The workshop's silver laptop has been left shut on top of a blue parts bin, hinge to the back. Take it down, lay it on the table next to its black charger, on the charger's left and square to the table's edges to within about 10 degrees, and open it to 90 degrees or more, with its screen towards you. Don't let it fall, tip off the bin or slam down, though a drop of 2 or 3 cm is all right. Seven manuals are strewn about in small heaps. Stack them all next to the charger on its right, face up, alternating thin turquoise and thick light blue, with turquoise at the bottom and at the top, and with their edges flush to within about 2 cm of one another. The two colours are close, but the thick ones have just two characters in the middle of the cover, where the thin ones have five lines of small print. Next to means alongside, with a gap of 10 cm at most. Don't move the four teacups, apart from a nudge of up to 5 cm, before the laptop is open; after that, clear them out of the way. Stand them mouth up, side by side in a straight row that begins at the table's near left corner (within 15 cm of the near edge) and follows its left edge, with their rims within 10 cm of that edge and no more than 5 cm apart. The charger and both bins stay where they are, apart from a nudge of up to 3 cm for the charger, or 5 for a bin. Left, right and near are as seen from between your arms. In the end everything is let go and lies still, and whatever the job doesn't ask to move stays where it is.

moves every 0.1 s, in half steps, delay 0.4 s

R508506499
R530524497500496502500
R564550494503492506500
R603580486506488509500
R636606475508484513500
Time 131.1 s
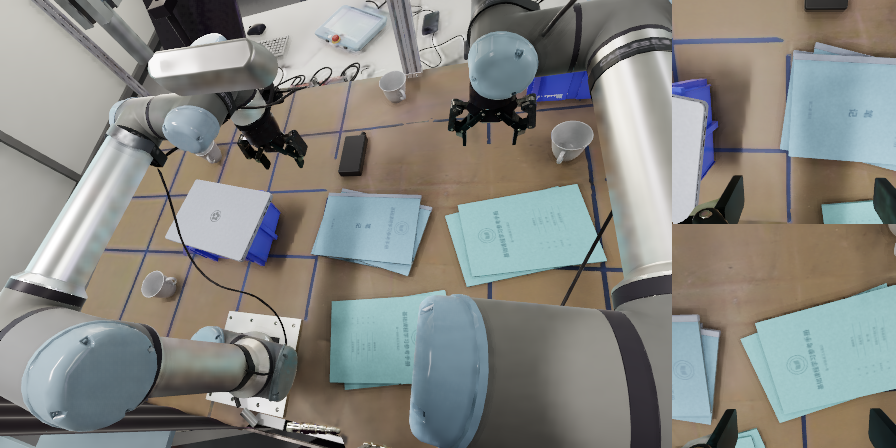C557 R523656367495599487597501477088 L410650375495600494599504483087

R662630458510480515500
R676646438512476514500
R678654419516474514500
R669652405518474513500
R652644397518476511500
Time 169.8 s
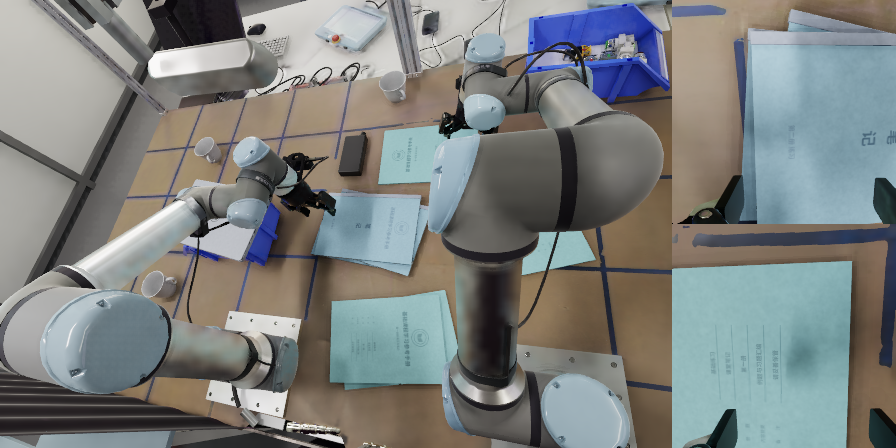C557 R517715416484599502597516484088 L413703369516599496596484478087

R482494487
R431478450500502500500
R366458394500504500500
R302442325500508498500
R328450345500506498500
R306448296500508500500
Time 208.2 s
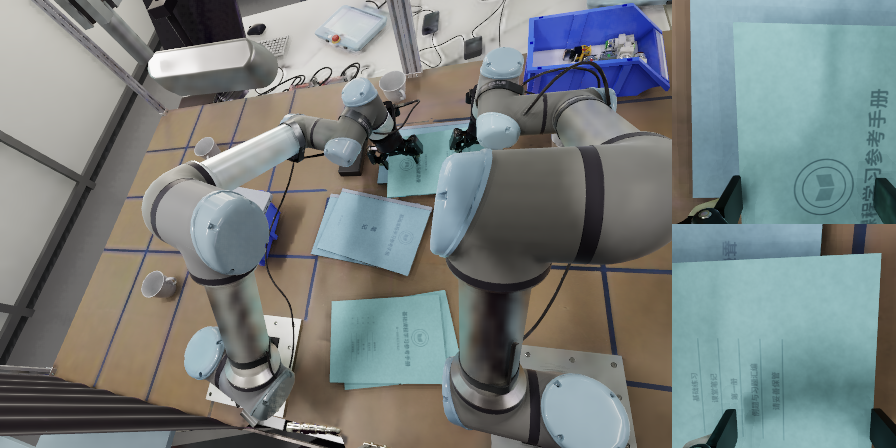C557 R522713401485599502598515490088 L472715407515599498598485490088

R475504536500504502500 L489498544500506498500
R476504538 L489498544
R476504538500504500500 L489498544
R476504538 L488498542502504498500
R478504530 L493498533
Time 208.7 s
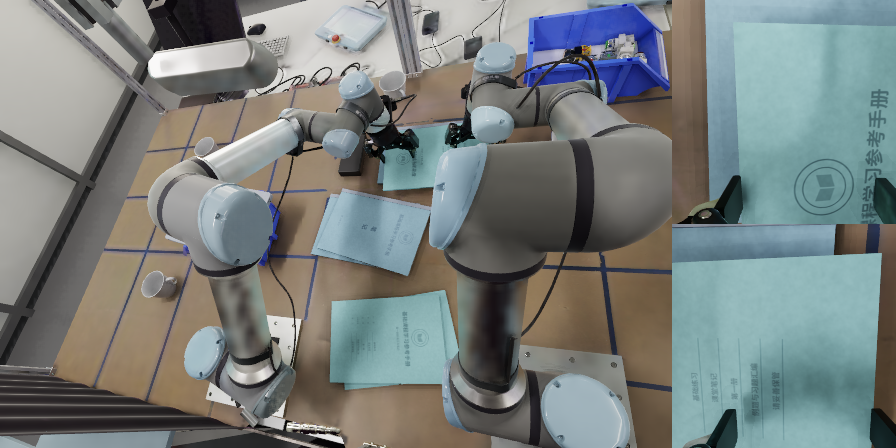C557 R520714406485599502598515488088 L469715413515599498598485488088

R480504527500504500500 L495500531502504500500
R482506525 L494502529
R482508525 L494504527
R481508523 L494504527500504500500
R481508523500502502500 L496504525
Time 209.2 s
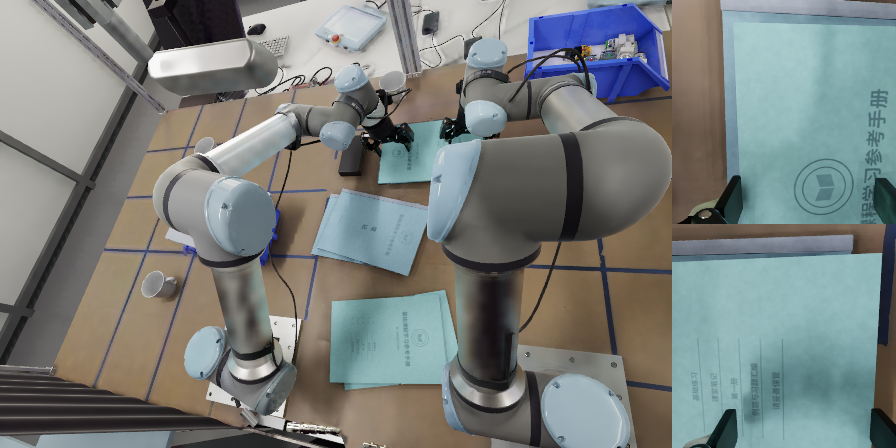C557 R517714412485599502598515486088 L467715419515599498598485486088

R485508519 L497502521
R486510514 L500506514
R489514508 L502508510
R491516506 L503512506
R492514503 L505510503
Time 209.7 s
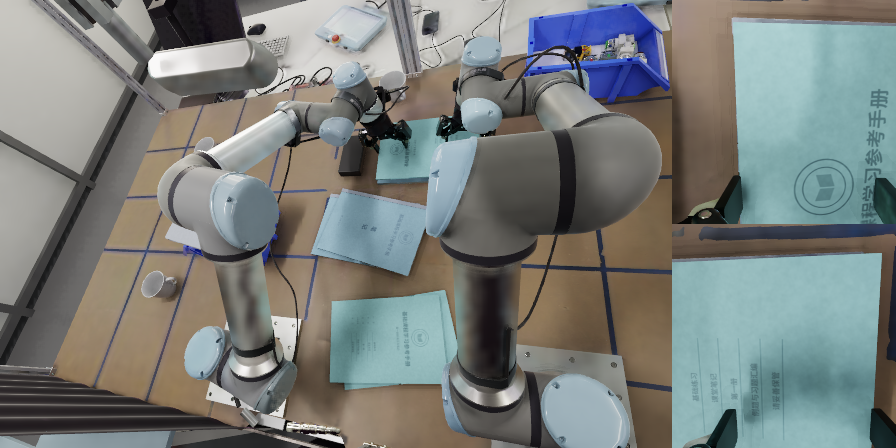C557 R516715415485599503598515484088 L465717424515599498598485485088

R492514503 L507510503
R492514501 L506510501
R492514501 L506510499
R492514499 L506510499
R494514499 L506510499
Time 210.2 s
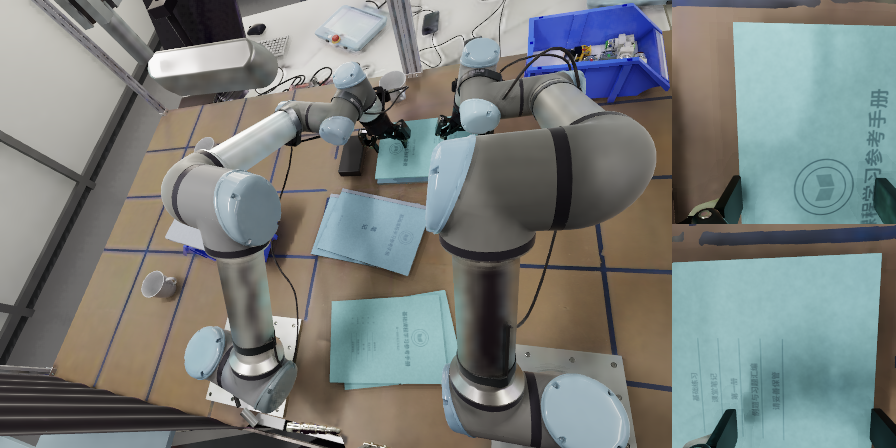C557 R515717417485599503597516484088 L465718425515599497598485484088

R493514497 L506508497
R493512497 L506508497
R493512497 L506506497
R494510499 L506506497
R494510499 L506506497
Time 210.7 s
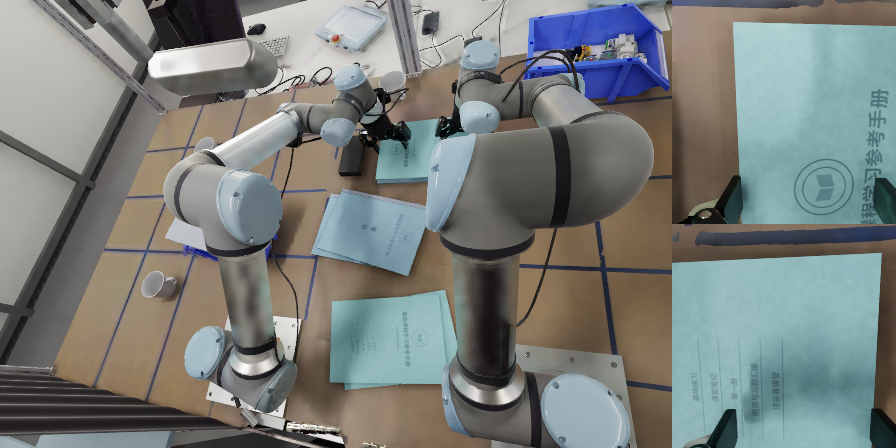C557 R515719417485599503597516484088 L465720426515599497598485484088

R494510499 L506506497
R494510499 L506506497
R494510499 L506506497
R493510497 L506504497
R493510497 L506504497
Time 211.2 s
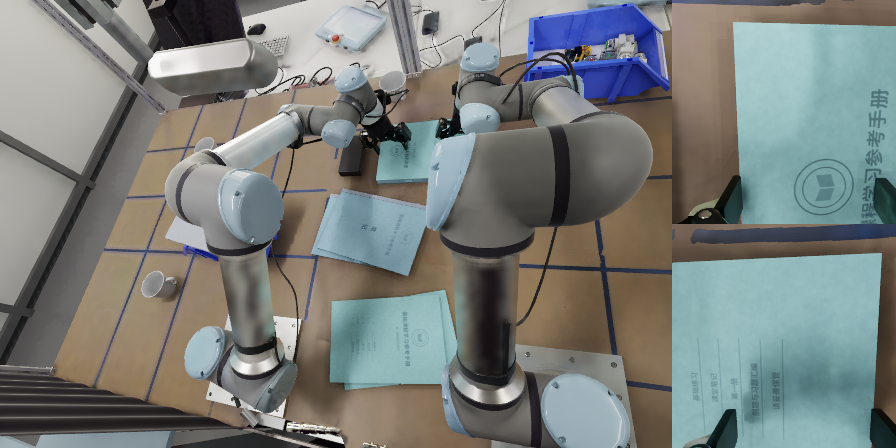C557 R515720417485599503597516484088 L465722426515599497598485484088

R493510497 L506504497
R493510497 L506504497
R494508499 L506504497
R494506499 L506502497
R494504499 L506500497
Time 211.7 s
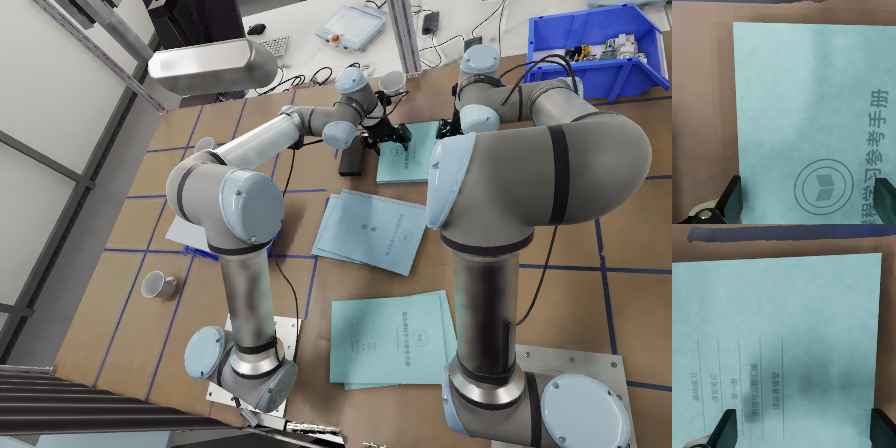C557 R515722417485599503597516484088 L465723426515599497598485484088

R494502499 L506498497
R494502499 L506498497
R494502499 L506498497
R494502499 L506498497
R494502499 L506498497
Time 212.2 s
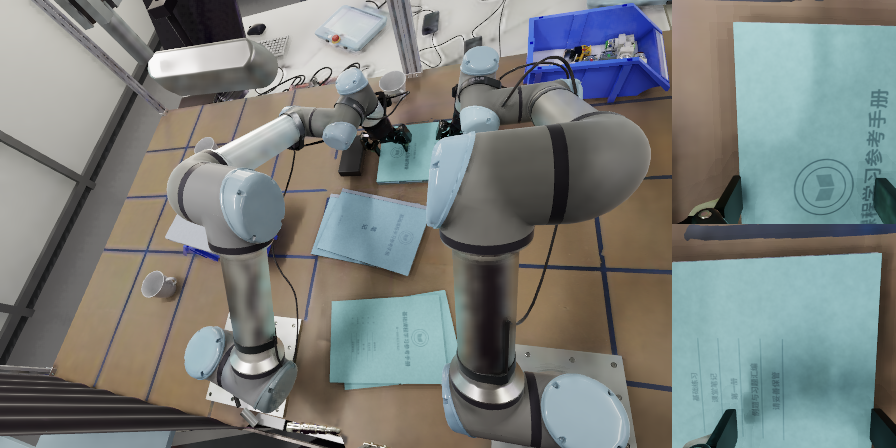C557 R515722417485599503597516484088 L464723426515599497598485484088

R496502499 L504498499
R498502498 L500498500
R504502497 L496498501
R510502496 L490498500
R515500496 L486496500
R519498495 L482494503
R517474495 L484468502
R514452496 L488446502
R508432497 L494428501
R504420499 L496416501
R502432502 L500430502
R502452502 L500448502
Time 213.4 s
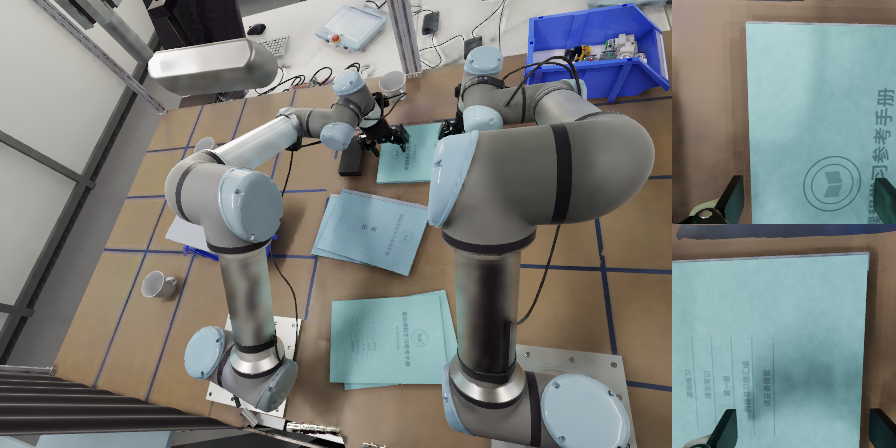C557 R517722417484599503597516484088 L462723426515599497598485484087

R502470500 L500466500
R502484500 L502478500
R502490500 L502488500
R500494502 L502494500
hold
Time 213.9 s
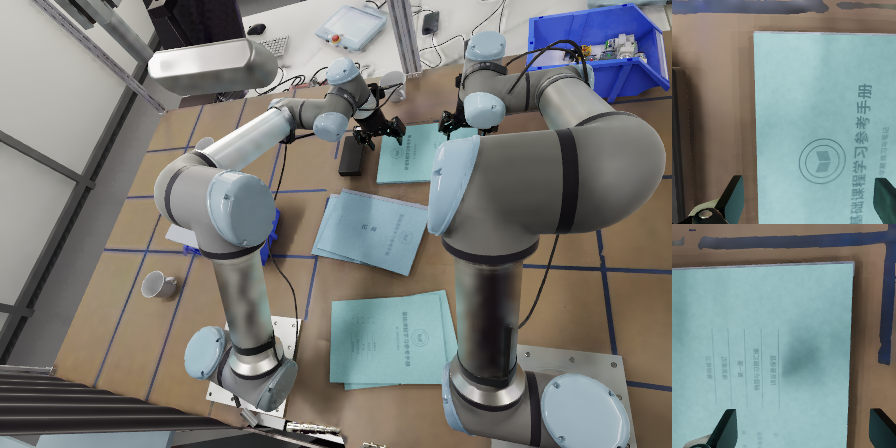C557 R517713416484599502597516484088 L462714426515599497598485484087

hold
L502506500
L500506500
L500506500
L500506500
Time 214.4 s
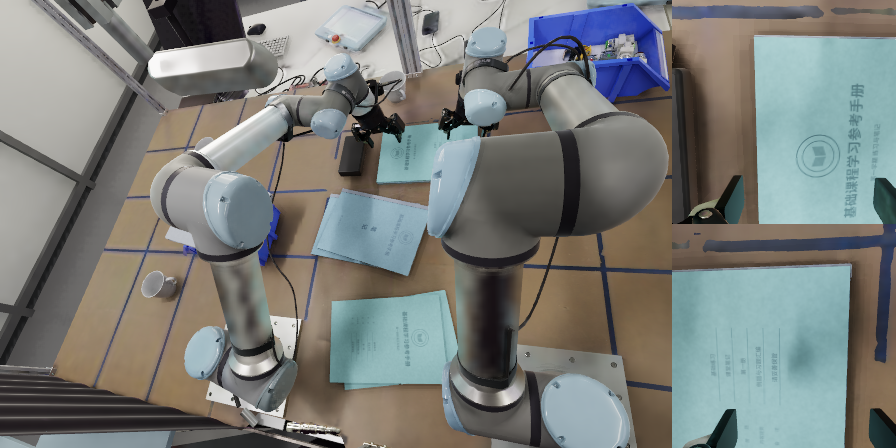C557 R517711416484599503597516484088 L462711426515599497598485484087

L500506498
L500506498
L500504498
hold
hold
L491494493500502500500
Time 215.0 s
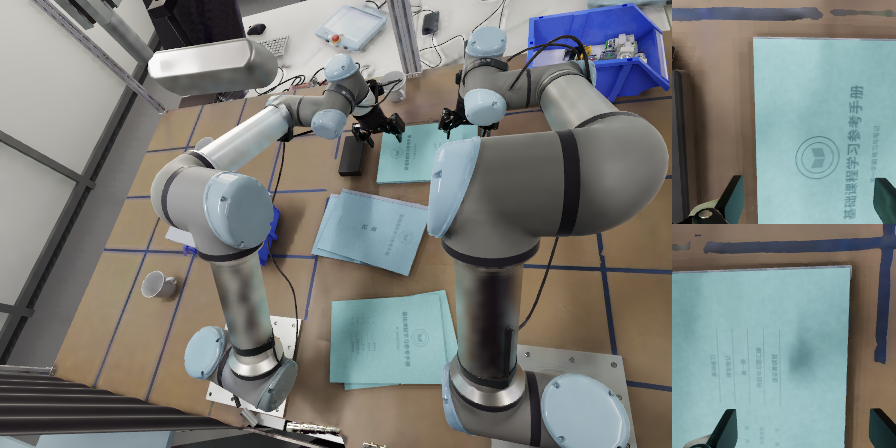C557 R517711417484599503597516484088 L462712426515599498597485484087

L470484476500506500500
L437470449500510500500
L400454417502516500500
L366446379502520500500
L342446343502524500500
L329452312500526500500
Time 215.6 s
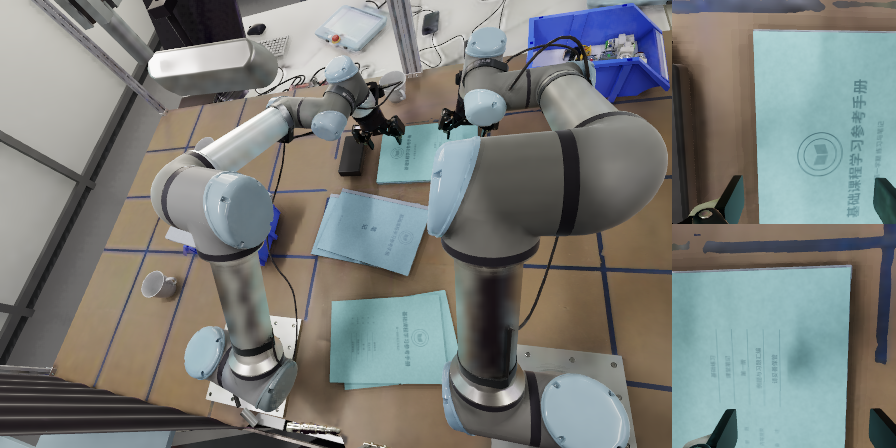C557 R517711417484599503597516484088 L461712424515599497597485483087

L367466347500522500500
L369478334500522500500
L378490329502522500500
L383498322502522498500
L397504332502520498500
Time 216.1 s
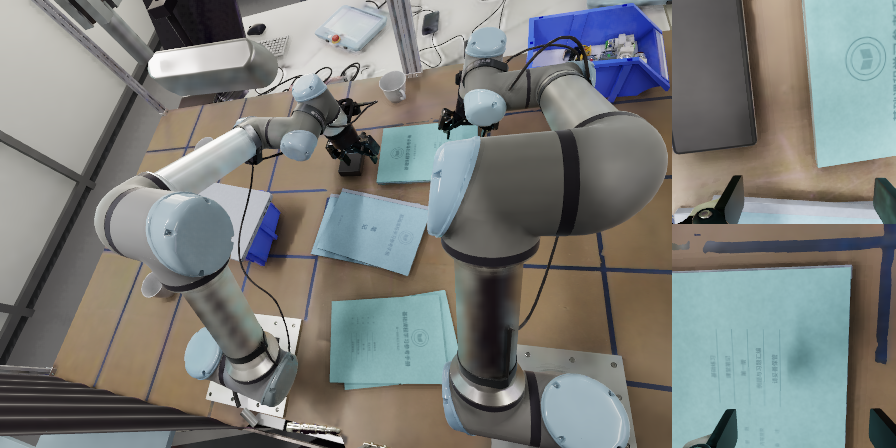C557 R517711417484599503597516484088 L441705406514599495595485473087

L420506365502516498500
L447506409500510500500
L470504448
L484500474
L490498489
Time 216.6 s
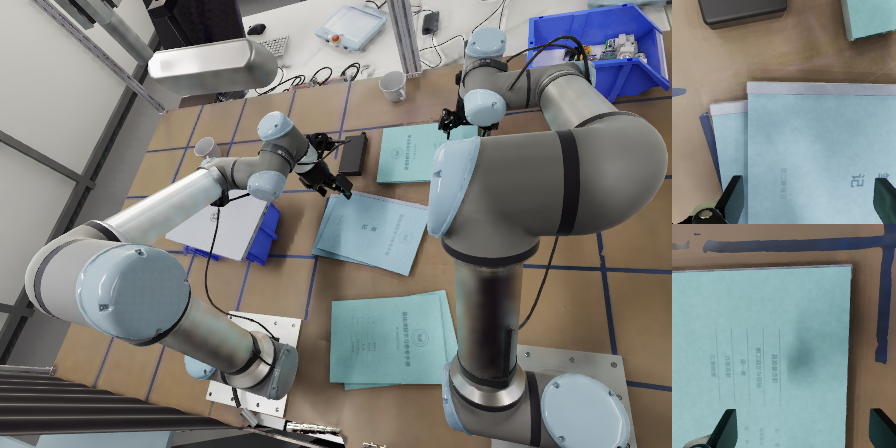C557 R517711416484599503597516484088 L423704380514599494591484462087

L495498497
L496498499
hold
hold
R486496488500502498500
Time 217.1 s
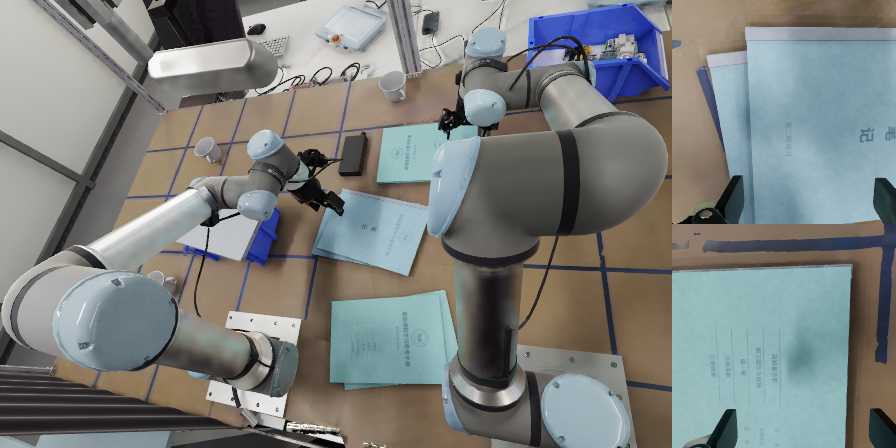C557 R517711416484599503597516484088 L418705371514599493590484459087

R444484454500508498500
R387472402500514498500
R331460338500520498500
R354466357500518498500
R330464308500522498500
R322468267500526500500
R358476304500522500500
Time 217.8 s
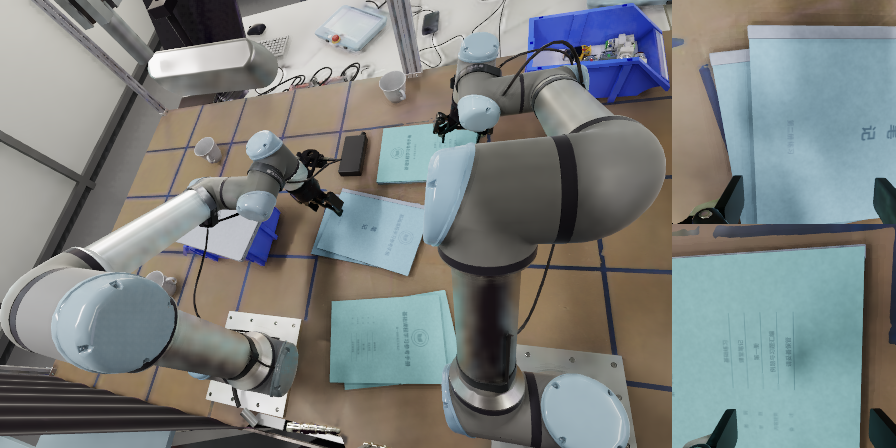C557 R511710411485599503597515481088 L418705371514599493590485459087

R359482271500524500500
R373490261500524502500
R405494310500518500500
R420500316500518502500
R445502357500514502500
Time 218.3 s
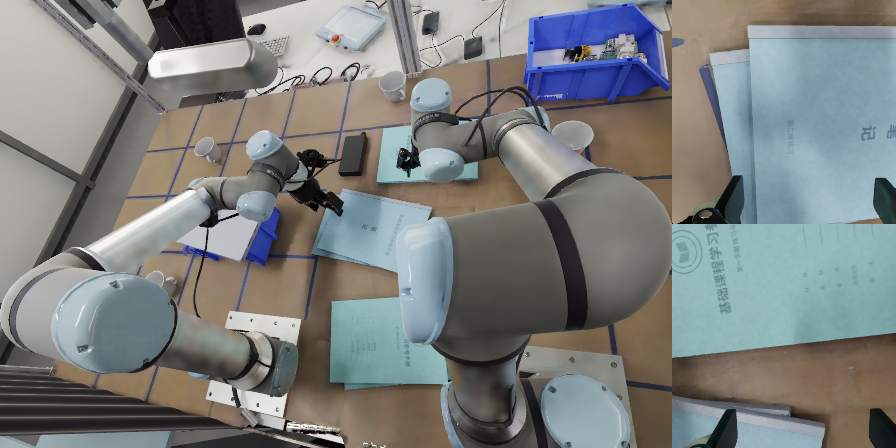C557 R486705383486599504594515470088 L418705371514599493590485459087

R464502398500510500500
R478502437502506500500
R489502467
R496500485
R497500492
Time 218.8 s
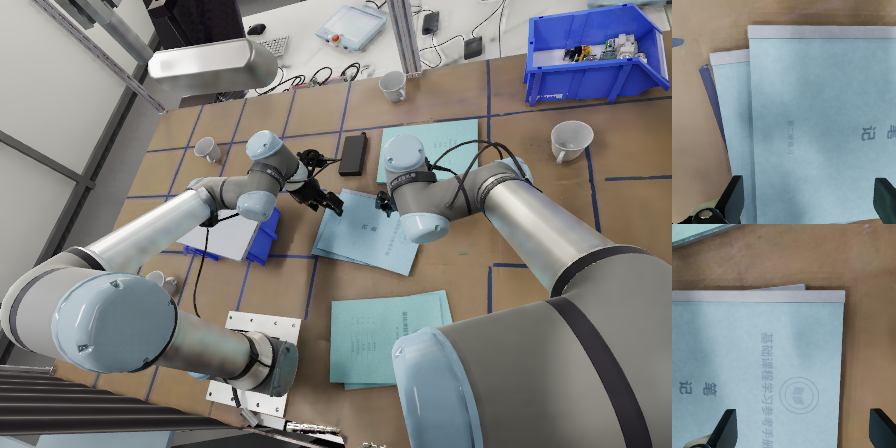C557 R471704354486599506591515461088 L418705371514599493590485459087

hold
hold
hold
hold
hold
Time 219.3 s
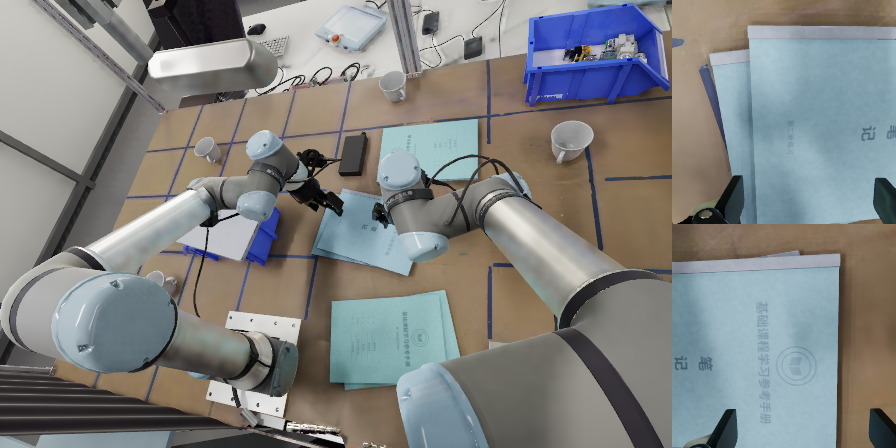C557 R469704348486599506590515459088 L418705371514599493590485459087

hold
R503512506 L501510504
R503524508 L501522506
R504534512 L502534510
R504538512 L501536508
R502542512 L501542508
R502544512 L499544508
R502546512 L499546508
R502548512 L499548508
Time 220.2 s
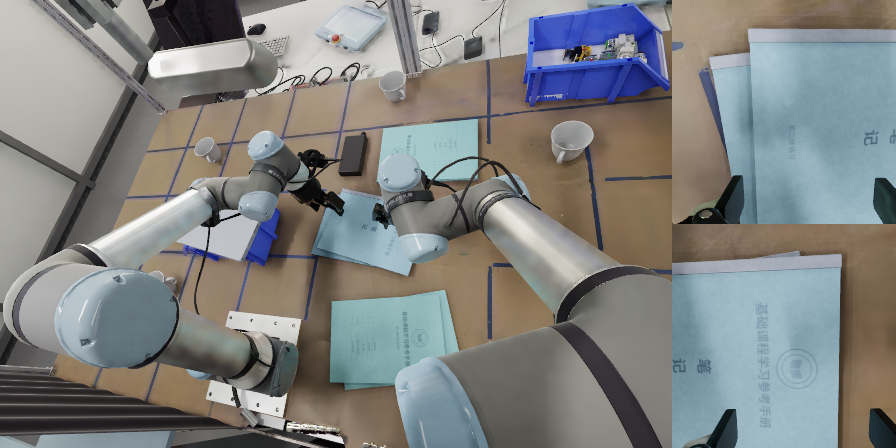C557 R469706348486599507590516459088 L418706372514599494590485459087

R502546510 L499546508
R502544510 L499544508500498500500
R501534508 L499534506
R503532506 L499532504
R502530502 L498528502
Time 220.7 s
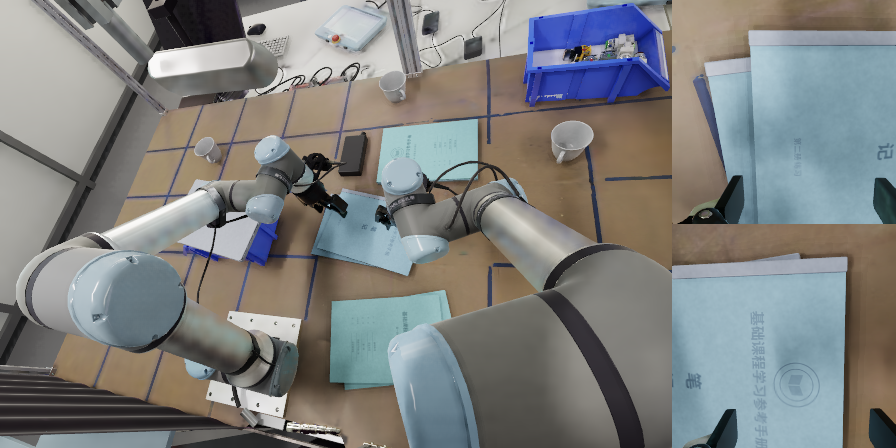C557 R469712350486599507590516459088 L418713373514599494590485459087

R502528502 L498528500
R500522500 L498522500
R500522500 L498522498
R500520500 L498520498
R500518500 L498518498
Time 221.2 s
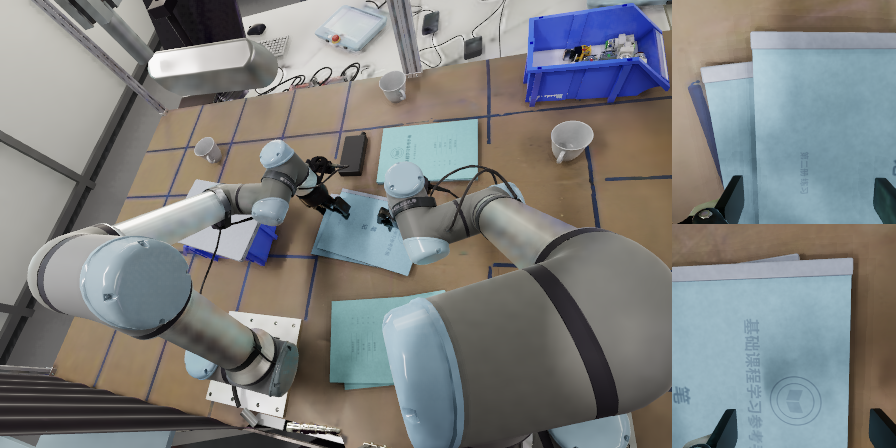C557 R470717351486599507590516459088 L419718375514599494590485459087

R500518500 L498518498
R500518500 L500516498
R500516500 L500516498
R498514500 L502514498
R498514500 L502514498
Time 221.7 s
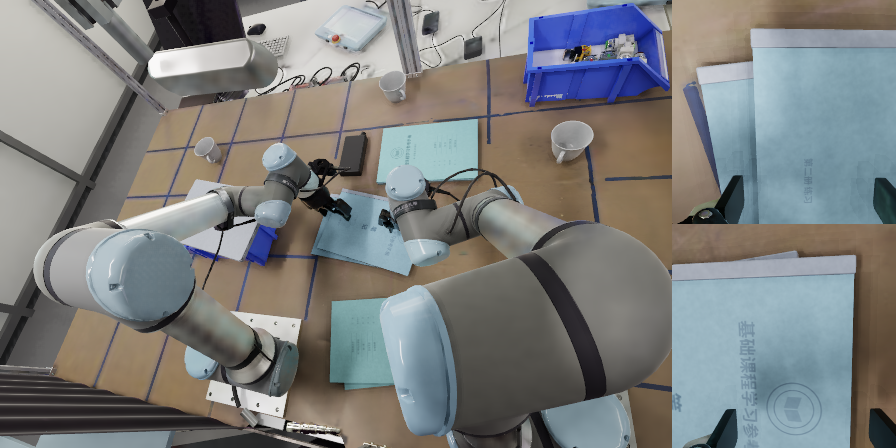C557 R470720351486599507590516459088 L419721375514599494590485459087

R496512501 L501512496
R496512499 L503512495
R496512499 L503512495
R496510499 L503510495
R496508501 L503508495
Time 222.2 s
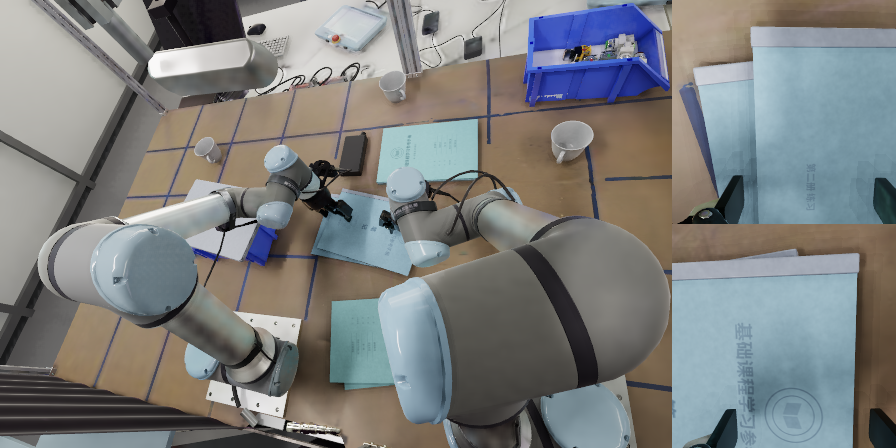C557 R470722352486599507590516459088 L419723375514599494590485459087

R496508501 L503508495
R496506501 L503506495
R494504501 L503504495
R494502503 L503502495
R494502503 L503502495
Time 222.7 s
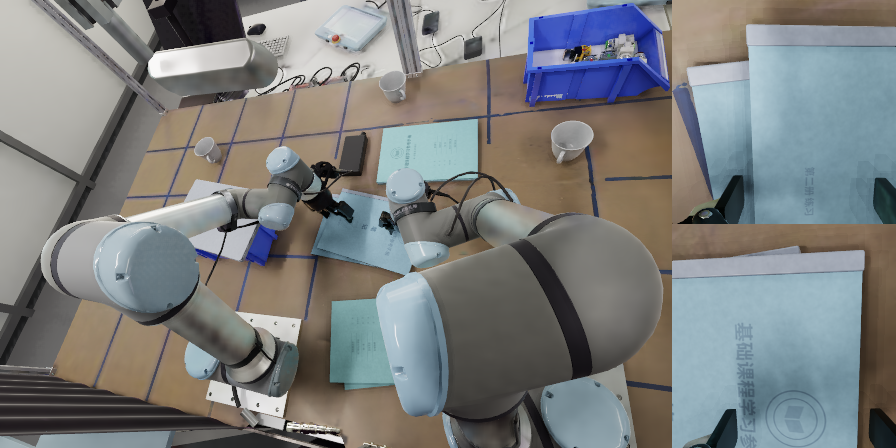C557 R469723352486599507590516459088 L419724374514599494590485459087

R494502503 L503502495
R492502503 L505502495
R493502505 L506502497
R493500505 L506500497
R493500505 L506500497
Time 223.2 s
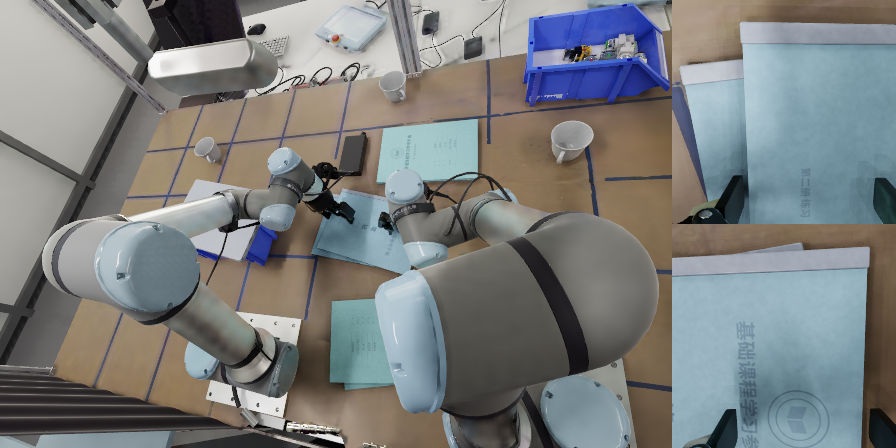C557 R468724352486599507590515459088 L420725374514599494590485460087

R494500503 L504500497
R494502503 L504500497
R494502503 L504500497
R496502503
hold
